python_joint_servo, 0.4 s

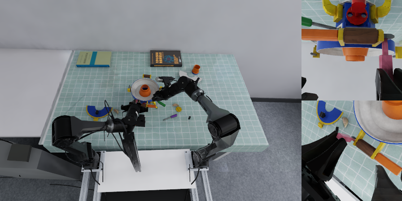R joints 23 89 -69 38 57 -15, 281 -52 210, 11 60 -79, 42 -75 -51, 24. L joints -73 85 -47 76 54 68, 272 56 189, 86 -10 -50, 11 99 -1, 13. Camera -194 -8 968, 52 -2 -85, -1 -100 2
right.servo_j([0.400, 1.559, -1.196, 0.667, 0.994, -0.263])
right.gripper.move(0.024)
left.servo_j([-1.267, 1.482, -0.822, 1.323, 0.951, 1.180])
left.gripper.move(0.013)

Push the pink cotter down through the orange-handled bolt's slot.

right.gripper.move(0.025)
left.servo_j([-1.268, 1.492, -0.818, 1.332, 0.947, 1.161])
left.gripper.move(0.009)
